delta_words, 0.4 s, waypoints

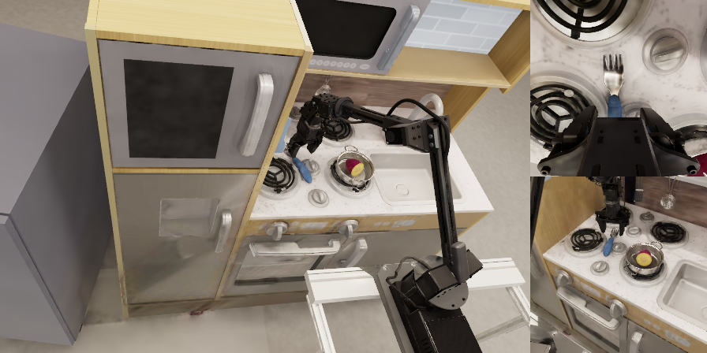R 260 720 657, 0 100 0, 88 0 47, 46. Camera 767, 18 78 60, 97 -22 0

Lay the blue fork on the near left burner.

R left 1 down 27 near 3 close 22
